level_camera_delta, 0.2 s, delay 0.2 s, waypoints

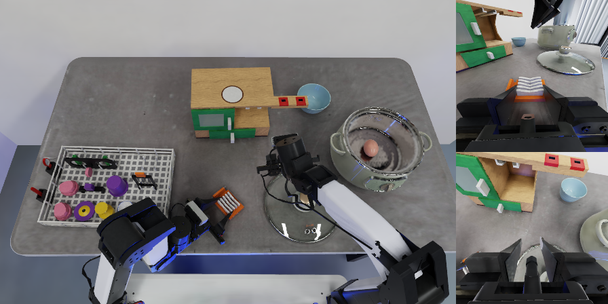R 160 783 384, -7 78 63, 99 -4 16, 37. L -7 889 271, 72 27 63, 66 0 -75, 54. Camera 915, 1 89 46, 100 -1 0

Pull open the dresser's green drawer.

R401537564510507503499 L495493496499501501511
